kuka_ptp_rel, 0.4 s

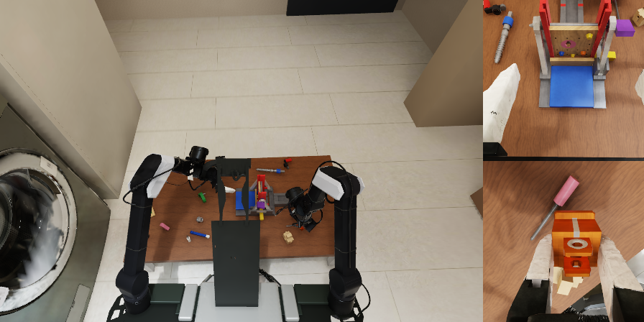R joints 23 102 -33 -11 -22 67, 257 -266 360, 14 -18 -98, -75 -66 2, 34. L joints -24 113 -82 5 -44 60, 398 30 495, 0 -89 -46, -100 0 0, 100. Camera -175 -26 1455, 57 1 -82, 0 -100 -2

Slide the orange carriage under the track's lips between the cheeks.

R: PTP_REL {A1 -5.07, A2 -0.50, A3 -18.89, A4 13.87, A5 6.85, A6 -30.98}
R: GRIP(0.0)
L: GRIP(101.0)
